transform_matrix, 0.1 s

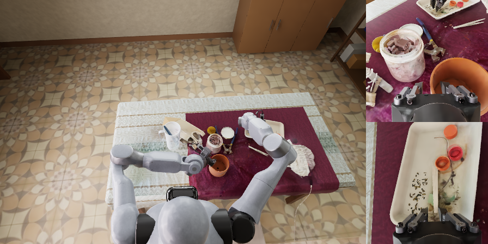R 646 -526 15, 31 -37 -87, -93 9 -37, 21. L 425 -212 72, 42 -49 -76, -76 -64 0, 36. Camera -97 5 1281, 55 -3 -83, -7 -100 0
right matrix: -0.212 -0.927 0.310 0.646 -0.923 0.087 -0.374 -0.526 0.320 -0.366 -0.874 0.015; gripper: 0.021
left matrix: 0.492 -0.765 0.417 0.425 -0.584 -0.644 -0.494 -0.212 0.646 -0.001 -0.763 0.072; gripper: 0.036

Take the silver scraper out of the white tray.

right matrix: -0.201 -0.931 0.305 0.643 -0.926 0.079 -0.370 -0.524 0.320 -0.356 -0.878 0.015; gripper: 0.000
left matrix: 0.491 -0.765 0.417 0.425 -0.584 -0.644 -0.494 -0.212 0.647 -0.001 -0.763 0.072; gripper: 0.000
